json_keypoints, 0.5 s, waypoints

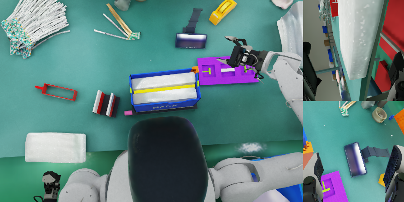R 494 -285 343, 49 78 -38, 85 -34 40, 85. L 14 493 57, 96 -5 -28, -28 0 -96, 94. Camera 147 17 1279, 16 -1 -99, -6 -100 0
{"right": {"points": [434.7, -379.3, 388.5, 449.2, -267.3, 322.4, 538.2, -303.0, 364.0]}, "left": {"points": [-101.3, 498.9, 91.2, -2.4, 492.4, 2.8, 29.7, 492.7, 112.1]}}

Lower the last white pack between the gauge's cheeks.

{"right": {"points": [434.8, -379.2, 388.7, 449.4, -267.4, 322.6, 537.9, -302.9, 363.8]}, "left": {"points": [-93.9, 498.3, 60.8, 9.2, 495.2, -22.4, 36.0, 494.3, 86.9]}}
